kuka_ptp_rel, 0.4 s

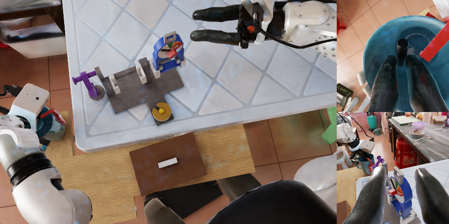R joints -34 -90 12 -12 92 14 31, 321 -132 294, 62 77 -16, 77 -64 -4, 29. L joints -87 43 -65 71 -8 25 -63, 417 233 81, 32 -7 -95, -79 -57 -23, 9. Camera 141 43 680, 21 -13 -97, -54 -84 0

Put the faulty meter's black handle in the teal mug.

R: GRIP(30.0)
L: PTP_REL {A1 0.05, A2 -1.69, A3 0.10, A4 3.44, A5 0.08, A6 -1.90, A7 0.52}
L: GRIP(22.3)
